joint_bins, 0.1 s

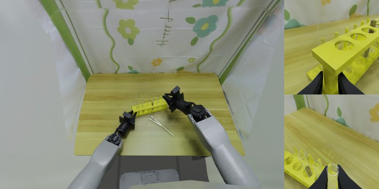R joints 10 -18 13 99 -6 -16 24, 540 -105 166, 72 58 -39, 62 -78 0, 13. L joints -7 24 -31 -81 17 -15 5, 503 78 50, 82 -53 -20, -54 -84 0, 21. Torso joints -160. Base. Head -5 60. Camera 163 54 866, 49 -4 -87, -8 -100 0

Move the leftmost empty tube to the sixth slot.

128 128 129 124 128 130 128 0 128 128 128 128 128 128 128 38 128 128 128 128 128 128
